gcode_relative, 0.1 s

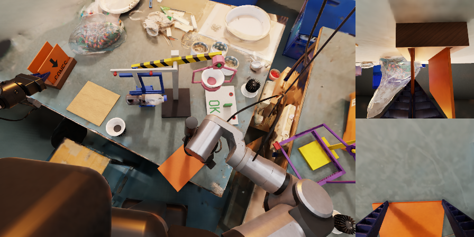R 270 -235 13, 5 -5 -100, -65 -76 1, 92. L 546 478 87, 83 -14 -53, 17 99 0, 4. Camera 146 -165 762, 35 4 -94, 11 -99 0

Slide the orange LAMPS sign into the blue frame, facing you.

T1 G91 G1 X0.4 Y-0.6 Z0.1 A0.0 B0.0 C0.0 S91.9
T2 G91 G1 X0.0 Y0.0 Z0.0 A0.0 B0.0 C0.0 S0.0
